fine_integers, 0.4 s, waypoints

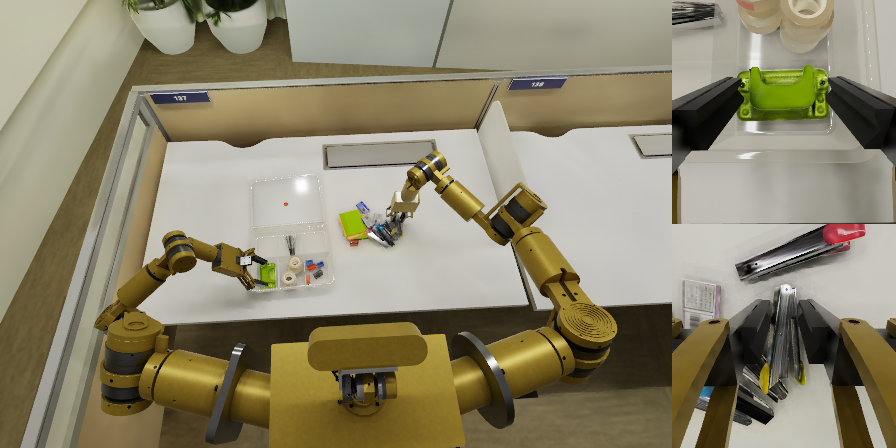R 578 -223 20, 17 -1 -99, -9 -100 0, 25. L 373 276 42, 4 -50 -87, -100 -5 -1, 71. Camera -86 43 1266, 46 -2 -89, -5 -100 -1
57769,-22280,1991,31220,-1444,2703,2473,37303,27571,4196,19820,-18922,5449,7124

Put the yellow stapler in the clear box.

57780,-22364,2710,31196,-1445,2695,0,37220,27604,4876,19849,-18898,5444,7237
